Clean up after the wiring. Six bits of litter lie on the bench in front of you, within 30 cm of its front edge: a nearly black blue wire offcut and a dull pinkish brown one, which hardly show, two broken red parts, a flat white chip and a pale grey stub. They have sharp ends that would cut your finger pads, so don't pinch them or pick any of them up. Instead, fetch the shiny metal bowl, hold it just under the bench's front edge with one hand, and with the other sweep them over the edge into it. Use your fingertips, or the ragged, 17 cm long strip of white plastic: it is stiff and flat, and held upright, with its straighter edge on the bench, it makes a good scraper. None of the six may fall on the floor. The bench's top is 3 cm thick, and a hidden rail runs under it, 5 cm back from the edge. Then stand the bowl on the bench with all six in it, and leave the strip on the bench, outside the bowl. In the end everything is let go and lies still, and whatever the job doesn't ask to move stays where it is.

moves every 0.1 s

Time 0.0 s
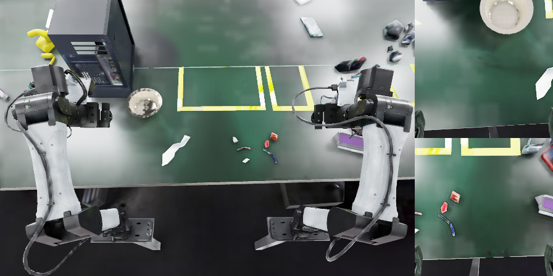C562 R594660353500587549600499502098 L417659353501587549600499500098

L503507504500504503500
L506513509500508506500
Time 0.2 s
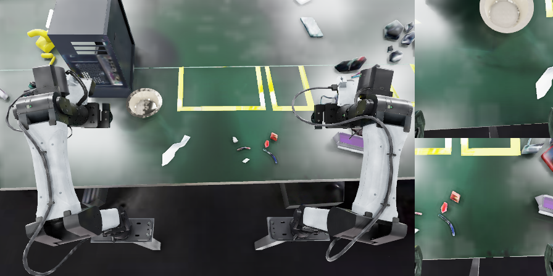C562 R594660353500587549600499502098 L418661354501587549600500499098

L511523516500514512490
L514528520501520516490
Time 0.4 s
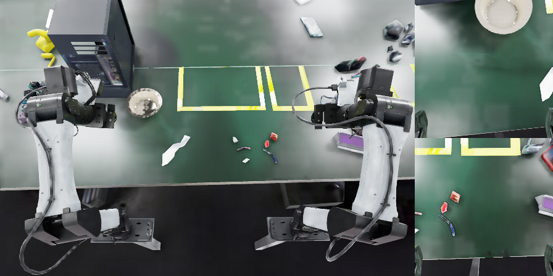C562 R594660353500587549600499502098 L420665357501587549599504491091

L515534522500523519488
L514536523500525522492
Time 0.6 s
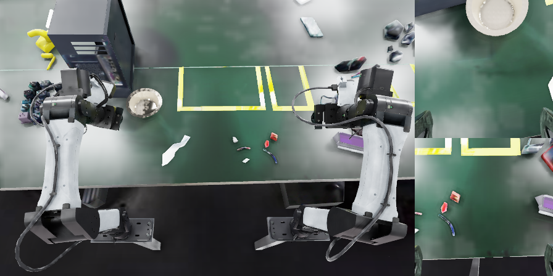C562 R594660353500587549600499502098 L423671361499587549597513479084

L514537524500526523489
L514540524499526524492
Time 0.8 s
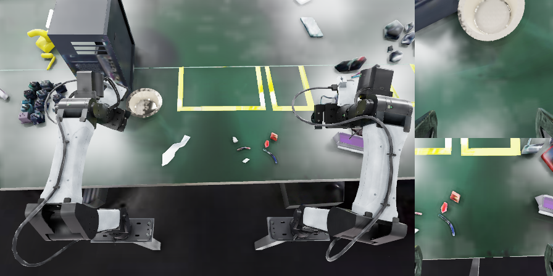C562 R594660353500587549600499502098 L427678366497586550591523466077

L513541524499527524489
L513541525499527524492
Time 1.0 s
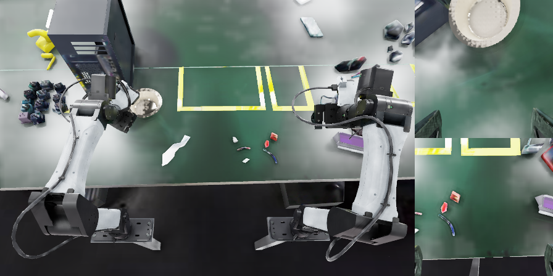C562 R594660353500587549600499502098 L429685370495586551582533454070

L513540525498527524489
L515540525498528525493
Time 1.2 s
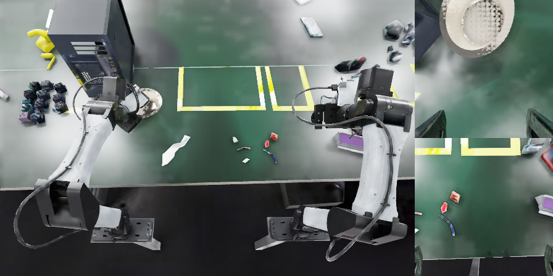C562 R594660353500587549600499502098 L432692375492585552571541443063

L515540525499528525489
L515541524499528525492
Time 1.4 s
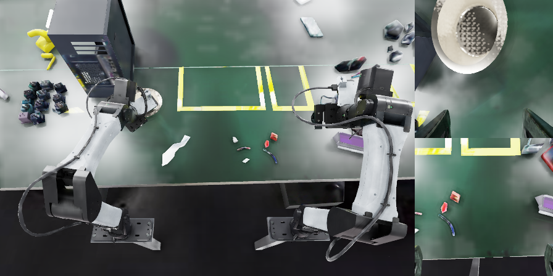C562 R594660353500587549600499502098 L434697379491584553561547436058

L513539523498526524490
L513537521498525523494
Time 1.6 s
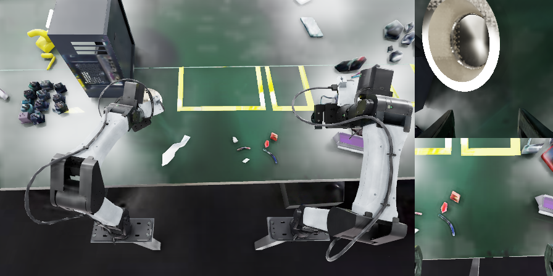C562 R594660353500587549600499502098 L438705384488583554543553427050

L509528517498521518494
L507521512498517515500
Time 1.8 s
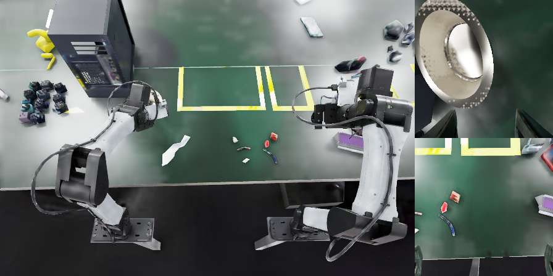C562 R594660353500587549600499502098 L439710387487583554530555422046

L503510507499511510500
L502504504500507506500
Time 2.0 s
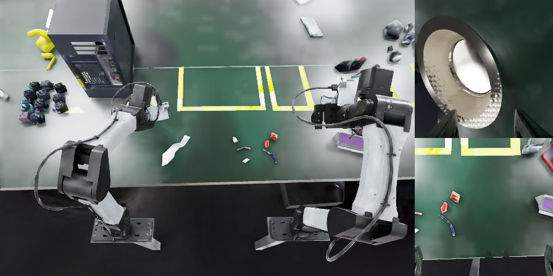C562 R594660353500587549600499502098 L440712387486583554524556421045

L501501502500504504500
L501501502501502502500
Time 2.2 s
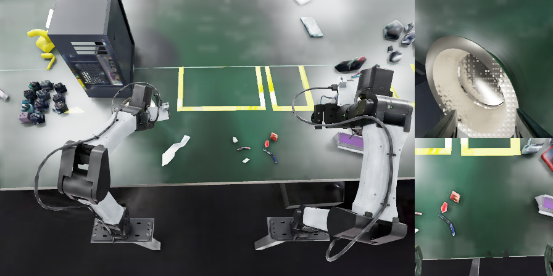C562 R594660353500587549600499502098 L439712388486583554522556420045

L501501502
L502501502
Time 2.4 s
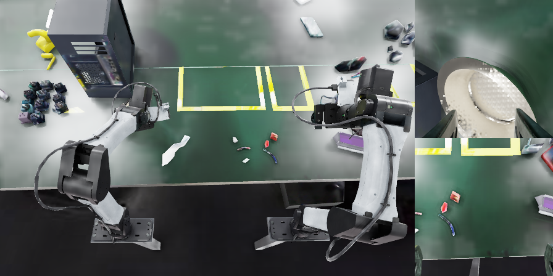C562 R594660353500587549600499502098 L440712388486582555521557420045

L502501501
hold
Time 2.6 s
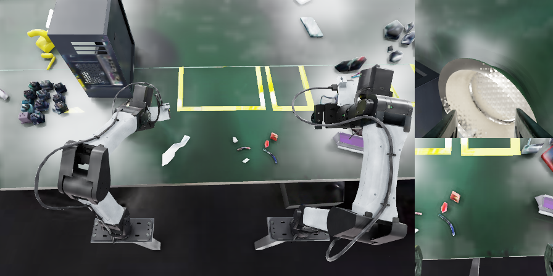C562 R594660353500587549600499502098 L440712388486582555521557420045

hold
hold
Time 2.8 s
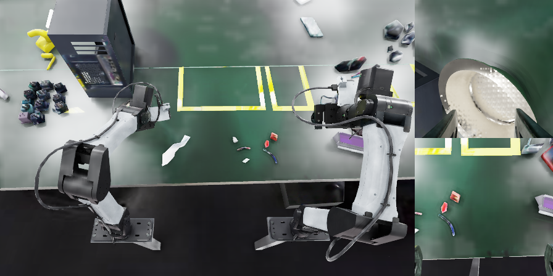C562 R594660353500587549600499502098 L440712388486582555520557420045

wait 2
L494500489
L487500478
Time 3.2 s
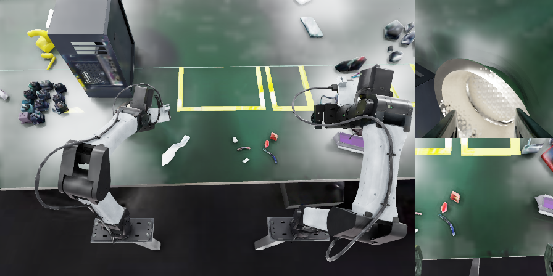C562 R594660353500587549600499502098 L439715386485583553520555419045

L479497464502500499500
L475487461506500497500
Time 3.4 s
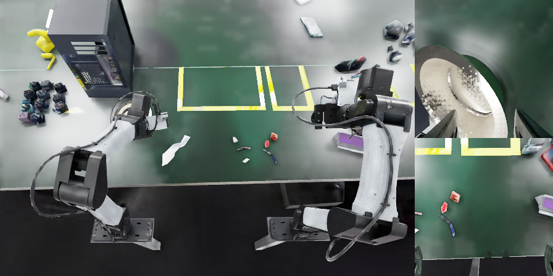C562 R594660353500587549600499502098 L436716379484583553519555419045

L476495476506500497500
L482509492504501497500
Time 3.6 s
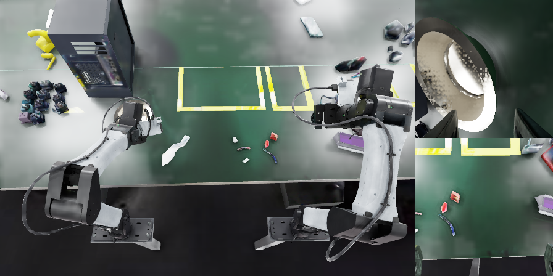C562 R594660353500587549600499502098 L433715375484581556520558421045

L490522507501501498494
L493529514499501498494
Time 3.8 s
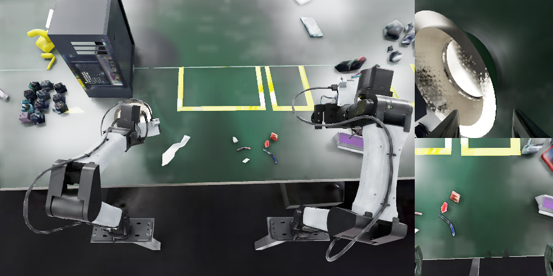C562 R594660353500587549600499502098 L431718376485580558521560423043

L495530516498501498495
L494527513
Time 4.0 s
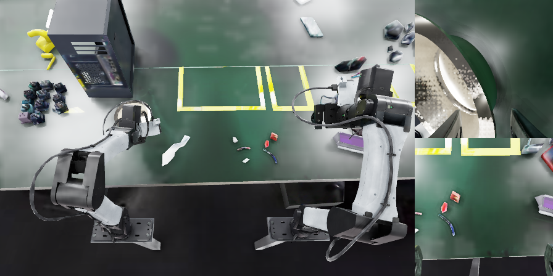C562 R594660353500587549600499502098 L430725380485581557520559422039

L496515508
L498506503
